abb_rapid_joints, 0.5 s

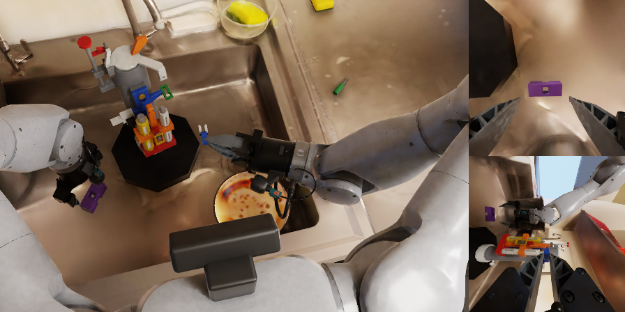R joints 24 -42 -76 -123 -12 7 -59, 349 -25 314, 45 89 3, -3 -2 100, 7. L joints -19 -65 75 -84 -34 -8 -32, 421 268 74, 0 0 -100, -83 56 0, 81. Camera -71 19 1115, 43 -9 -90, -21 -98 0
T_ROB_R: MoveAbsJ [23.7,-42.1,-76.3,-122.6,-12.4,7.4,-59.1], vmax, fine, tool0;
T_ROB_R: g_MoveTo 7.3;
T_ROB_L: MoveAbsJ [-18.8,-64.7,75.1,-83.9,-34.0,-7.6,-31.5], vmax, fine, tool0;
T_ROB_L: g_MoveTo 80.7;

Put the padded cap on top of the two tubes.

T_ROB_R: g_MoveTo 0.0;
T_ROB_L: MoveAbsJ [-14.1,-65.7,74.5,-80.4,-33.7,-7.7,-30.0], vmax, fine, tool0;
T_ROB_L: g_MoveTo 82.2;
